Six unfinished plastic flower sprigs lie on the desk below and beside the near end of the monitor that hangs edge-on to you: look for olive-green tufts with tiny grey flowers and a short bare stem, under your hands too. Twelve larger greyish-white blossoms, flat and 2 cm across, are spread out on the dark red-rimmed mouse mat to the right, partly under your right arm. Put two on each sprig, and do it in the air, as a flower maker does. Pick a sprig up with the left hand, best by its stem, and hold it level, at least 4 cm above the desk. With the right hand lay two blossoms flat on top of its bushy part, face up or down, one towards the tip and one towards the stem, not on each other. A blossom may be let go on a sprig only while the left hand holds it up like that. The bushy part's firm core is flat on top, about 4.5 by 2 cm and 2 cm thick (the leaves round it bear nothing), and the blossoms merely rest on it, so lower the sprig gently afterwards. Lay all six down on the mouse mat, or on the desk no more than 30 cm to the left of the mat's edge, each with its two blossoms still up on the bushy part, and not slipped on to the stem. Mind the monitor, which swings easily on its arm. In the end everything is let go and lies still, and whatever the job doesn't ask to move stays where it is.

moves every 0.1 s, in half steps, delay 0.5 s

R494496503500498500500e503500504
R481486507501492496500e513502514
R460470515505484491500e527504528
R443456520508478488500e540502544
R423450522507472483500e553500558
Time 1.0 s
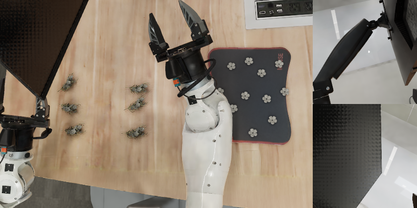C573 R480652344466451580585447503079e496672214 L389661309520463591596527490080e338632206

R408452520506466477500e565494568
R401454513507462470500e575486580
R402466507504460463500e584474587
R411486499500460455500e591458590
R426508495499464447500e597442591
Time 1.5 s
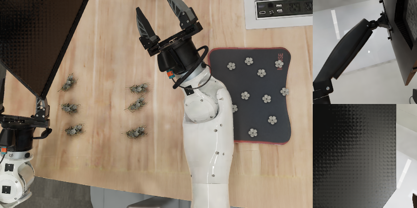C573 R471645347453452574580441512079e503672220 L389661309520463591596527490080e338632206

R454534494494468440500e600426584
R491554497489474435500e600408576
R539570505484482432500e600392564
R587580511479492428500e597380544
R639578516476504429500e591374521
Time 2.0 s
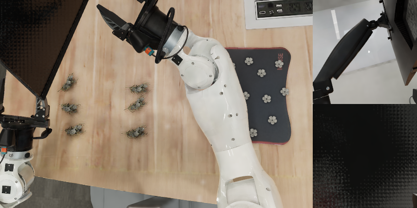C573 R447639348418472550549419534079e523665240 L389661309520463591596527490080e338632206

R685566513470514434500e587372497
R724550502467524441500e578374472
R749530485464534447500e568380450
R759510461462542458500e557392429
R752494434460550470500e546410413
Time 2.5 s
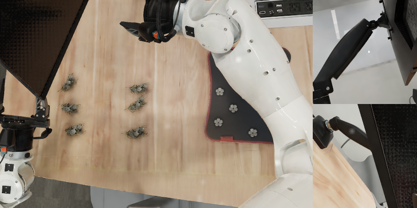C573 R456656349412532535490415552079e548640254 L389661309520463591596527490080e338632206

R734486409460552483500e535430400
R702482388462552494500e524448394
R669482375467552506500e514466392
R630488370470548515500e506484393
R595494372473544521500e497500401
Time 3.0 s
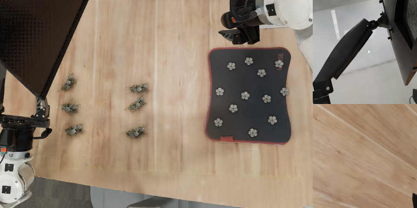C573 R515665343447578534475448582079e566611244 L389661309520463591596527490080e338632206

R563500383478540526500e493512412
R537502400484534527500e489518423
R520504415486526527500e487522437
R505504436490520524500e488522453
R501504457495514517500e490518467
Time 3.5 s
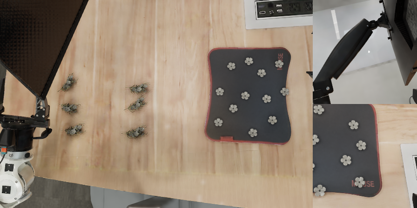C573 R559662313459587527516478596079e571600219 L389661309520463591596527490080e338632206

R500502476498508511500e495510481
R499500492e499504494
hold
hold
hold
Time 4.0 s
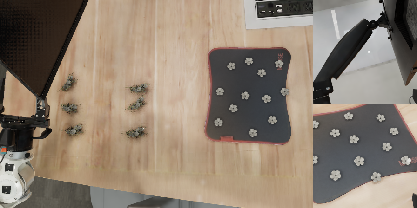C573 R567663290447580527542498591079e569604202 L389661309520463591596527490080e338632206

hold
R497510509498498500460 L489502498493506505460
R493520517498496498460 L479502496485512509460
R487536533499494494468 L473502495478518514460
R487546541499494492487 L472502493474522517476
R487552543497492492500 L470502493472524517488
R489552544495492493500e511484561 L470504493472524517500
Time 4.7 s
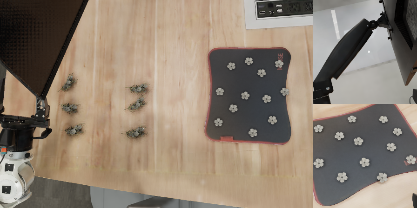C573 R567663289445579527544500590073e568605201 L389661309521464591595528489073e337629207

R487554545494492491500 L472506491472524517500
R485552543497492492500 L470508489472522517500
R487552543497492492500 L468508489472522517500
R489554542497492492500 L466504492472522517500
R487552545497492492500 L461498495472520517500e508446444
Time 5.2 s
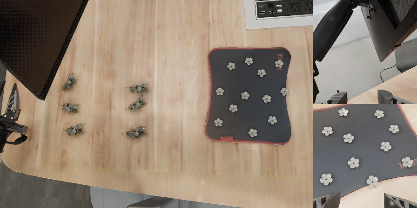C573 R564673298448582524540499592034e570604211 L381661308540486591588534467024e329601222

R487552543495494493500 L457496495473522519500e518440475
R487552543497494492500 L455496496473522519500
R487552543497492492500 L459498495475522519500
R489554542497492492500 L466502494474522517500e521464515
R487552545497492492500 L465502496474522517500e513476504
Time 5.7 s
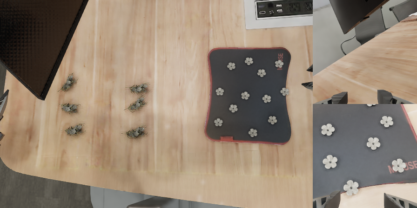C573 R560686310452586518533499594034e571603227 L375664305557515581574534442023e333579229

R494532523497496494500 L478496502488512510500
R497522517 L476496502488512512500
R499524516499498496500 L472504493476518514500e498500490
R496518511 L461500499474522517500e494508487
R498506502 L464494502480520514500
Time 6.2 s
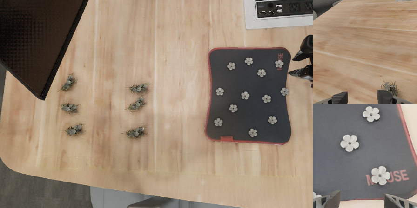C573 R557698322457589513527499596034e567604245 L365665302567542561555526421023e338567230

L476496504488512510500
L480500501487510508500
L479502496485512509500e494512503
L478500500488510510500e494512503
L486500500491508506500
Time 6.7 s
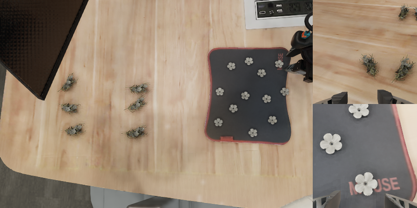C573 R555703326459590511525500597034e564607252 L358665301569560539539515409023e339566229

L488500502493506505500
L488502500493506505500
L487500498493506505500
L487500498493506505500
L489500498493506505500
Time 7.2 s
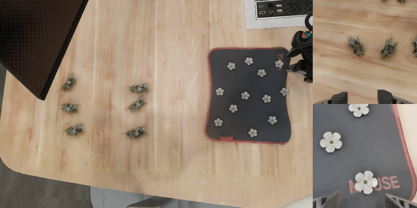C573 R556703326459591511525500597034e564607252 L353665300568570525528506404023e338568231

L494500499496504503500
L496500501
hold
hold
hold
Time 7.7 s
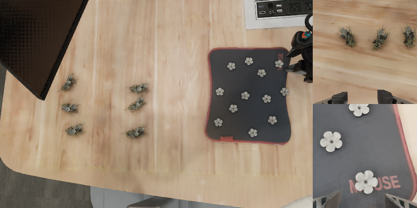C573 R556703326459591511525500597034e564607252 L350665300566574516523501403023e338568234

hold
L498500498e499502496
L493500495500496500500e496504487
L488500490502492498500e491506473
L485500482502488498500e487512460
L486504478501488496500e483520450
L493508481503488493500e481530447
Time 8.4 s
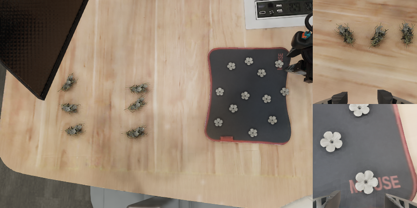C573 R556703326459591511525500597034e564607252 L350665299565574515522500402023e338569234

L503514481502488489500e481540447
L516518487502490487500e481548450
L531522493502494487500e483556458
L547522500502498486500e484560466
L559522510504502485500e486564480
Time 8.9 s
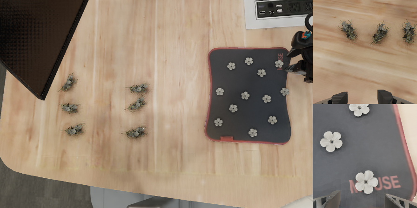C573 R556703326459591511525500597034e564607252 L347666296565573521529501404023e335572226

L566518517504506487500e488562492
L571514522502510489500e492558503
L572508526503512491500e494552513
L570504526503514493500e495544519
L561500524503514495500e498534521
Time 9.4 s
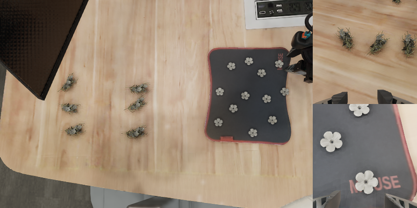C573 R556703326459591511525500597034e564607252 L353671294571565525535499406023e331585216

L550498520504512497500e499526518
L537498516502508500500e500518514
L522498510e499510508
L509498505e500504502
hold
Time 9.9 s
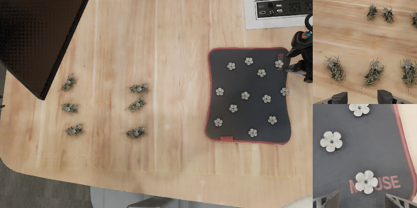C573 R556703326459591511525500597034e564607252 L370674300578559520525499403023e329598217

hold
hold
hold
L505512503500496502500
L507522507500492502500
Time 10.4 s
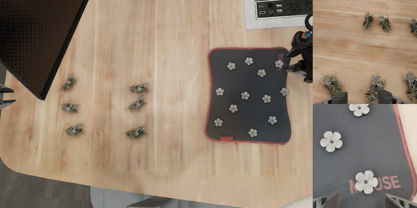C573 R556703326459591511525500597034e564607252 L376674302579558517521500402023e329601220

L512542510498484502500
L513556514496476503500
L518564511496476503500
L516562511496476503500
L518562511496476503500
L516556511496478503500
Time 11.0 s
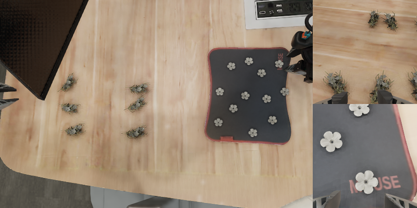C573 R556703326459591511525500597034e564607252 L377676304578559521526501403023e329602220

L515538504496486501500
L511530502498488500500
L507530505498488500500
L509530503498490500500
L507524503498492500500
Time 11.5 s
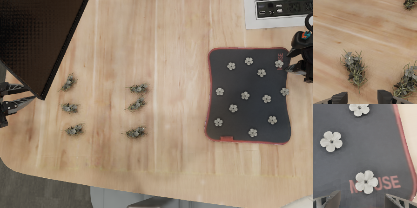C573 R556703326459591511525500597034e564607252 L380691309569562537547501412023e329604222

L506520501498492500500
L504512501
L504510499
L502512502498496500500
L502514502
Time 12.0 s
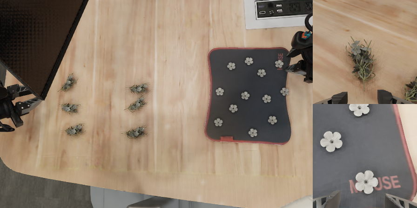C573 R556703326459591511525500597034e564607252 L382699311564563544556501417023e329606224

L504512499498496500500
L504512499500494500500
L502510500
L504506497
hold
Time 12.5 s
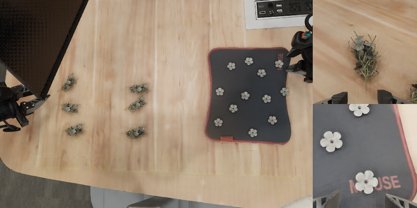C573 R556703326459591511525500597034e564607252 L383702312562564546559500420023e330607225

hold
hold
R494508503 L507508505
R491514506 L514514510
R487518506 L518518511
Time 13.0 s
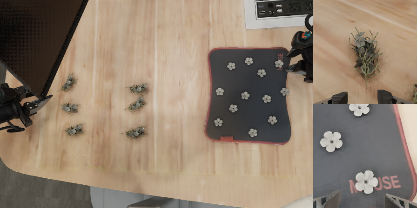C573 R556703326459591511525500597034e564607252 L384704312560564548562501421023e330609226

R487518506 L516518511
R489516504 L514514510498498500500
R490512504 L509512507
R492508503 L507508505
R492506503 L507508503
R494508503 L505508505
R494506503 L505508503
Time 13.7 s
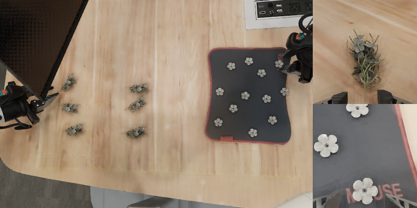C573 R553707327459591511525500597034e563608254 L387707315560564548562500422023e330612228

R494508503 L505508503
R494508503 L505508503
R496506503 L502506502
R498502500
hold
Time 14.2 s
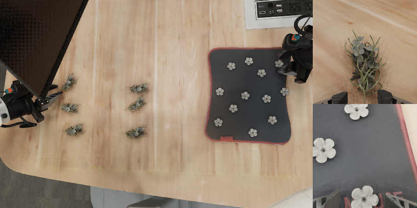C573 R552709328459591511525500597034e562609255 L389709317560564548563500422023e331614230

hold
hold
hold
hold
hold
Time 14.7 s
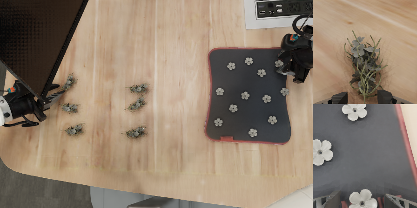C573 R551710328459591511525499597034e562609256 L390710317560564548563500422023e331615231

R498500500498500500466 L500500500500500500477
R498500500498500500466 L500500500500500500477
R500500502500500500480 L500500500500500500490
R502500500500500500482
R502500500500500500482
R500500500500500500482
R500488500500498500490 L500486500
R500476500500496500490 L500472500
R489454494502490500490 L510450498
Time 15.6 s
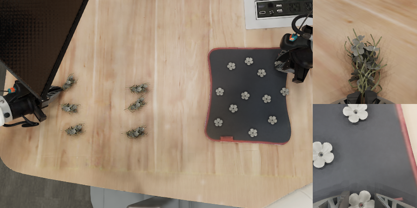C573 R551710328459591510525500597019e562609256 L390710317560564548563500422003e331614231

R478438490502484500490 L522434496
R460448481502484502490 L544454486504504499498
R449466474502486502490 L559480478504506499498
R444478467500486502490 L568494470
R444478469500484502490 L568498468498506498498
R446478467502486500490 L569498468500506498498
R446476467502486500490 L568498470500506500498
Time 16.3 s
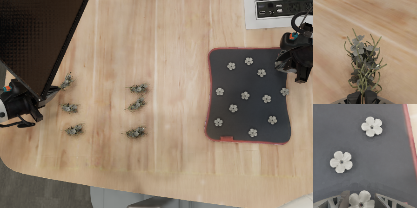C573 R548702325459591507517500599019e564606252 L393702315560565547562500422003e330611228

R444476467500486502490 L569498466500506498498
R444478469500486502490 L568496470500506498498
R446478469502486500490 L568500468
R446476467502486500490 L570496472500506498498
R446476467502486502490 L570496472500508498498
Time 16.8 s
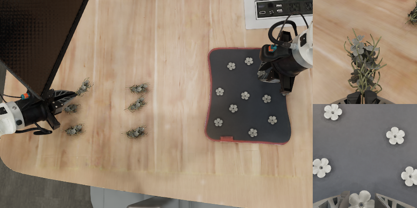C573 R536698316458591502505500600019e567603245 L408700309561564546559501420003e330612228

R446478467500486502490 L569498474
R446478467500486500490 L569498474500504500498
R446478469502486500490 L571498474500506498498
R448478468502486502490 L571496476500506498498
R447478466502486502490 L569498476500506498498
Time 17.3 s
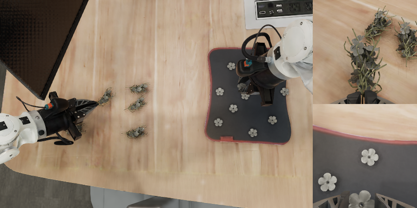C573 R522693307458591497494501600019e569602240 L425700301563564543556500417003e332617232

R447478466502486500490 L571496477500506498498
R447478466502486500490 L570498480500506500498
R459482477502488500490 L572496481
R469486483502490500490 L570496482500506498498
R485490495 L570498480500506498498
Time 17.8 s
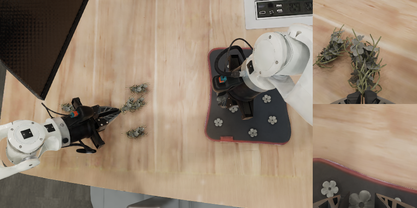C573 R509689298458591492482501598019e569602238 L441700296565565540552500415003e336625239

R494494501 L568500482500504500498
R501494504 L570498480498504498498
R501496504 L564496483500506498498
R501496504 L539498491
R501496504 L529492493
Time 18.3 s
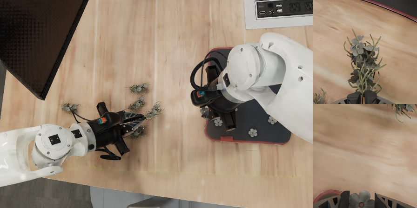C573 R499686291459591488474500596019e569602239 L459700291567564537548501413003e344635246

R501496504 L528486495
L529482493500502498498
L524484496
L518486497500502500498
L512490500
